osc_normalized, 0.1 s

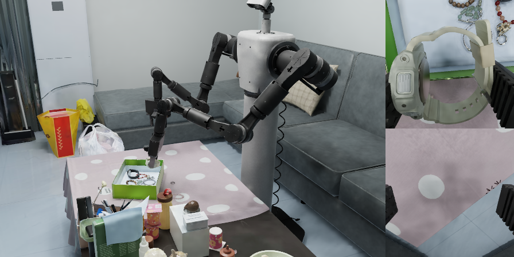R 465 -323 188, 1 0 -100, 72 -69 1, 80. L 597 65 145, 18 -9 -98, -47 -88 0, 53. Camera 984 1680 916, -32 -88 -34, -94 34 0

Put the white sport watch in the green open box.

[0.000, 0.000, 0.000, 0.000, 0.000, 0.000, -1.00, 0.084, 0.003, -0.141, -0.015, -0.032, -0.006, 0.05]
